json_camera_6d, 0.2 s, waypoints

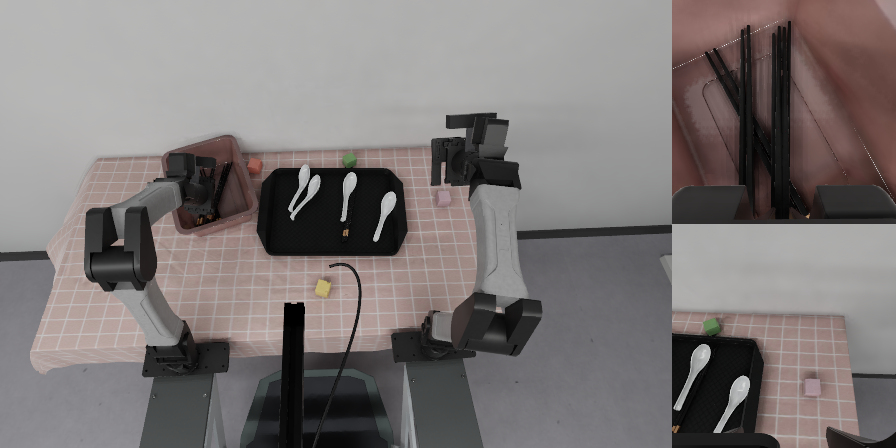R 264 -113 881, -5 -32 95, 100 -7 3, 73. L -364 -34 1094, 6 -1 100, 100 8 -6, 11. Camera 979, 0 -48 -88
{"right": {"position": [0.264, -0.113, 0.881], "rotation": [-0.058, -0.946, -0.319, 0.997, -0.072, 0.033], "gripper": 0.073}, "left": {"position": [-0.364, -0.034, 1.094], "rotation": [0.081, -0.997, -0.016, 0.995, 0.081, -0.058], "gripper": 0.011}}

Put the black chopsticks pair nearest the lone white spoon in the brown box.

{"right": {"position": [0.264, -0.113, 0.881], "rotation": [-0.058, -0.946, -0.319, 0.997, -0.072, 0.031], "gripper": 0.073}, "left": {"position": [-0.364, -0.037, 1.090], "rotation": [0.080, -0.996, -0.025, 0.996, 0.081, -0.046], "gripper": 0.006}}
